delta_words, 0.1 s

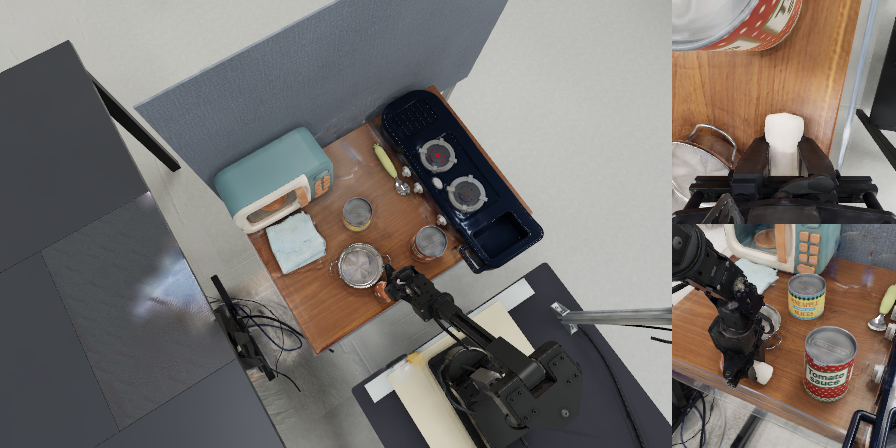R 128 866 80, -9 99 11, 60 14 -79, 18. Camera 889, 0 97 24, 100 0 0

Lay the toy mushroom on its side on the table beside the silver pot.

R right 1 down 4 near 2 tipnear 1 tipright 1 open 15
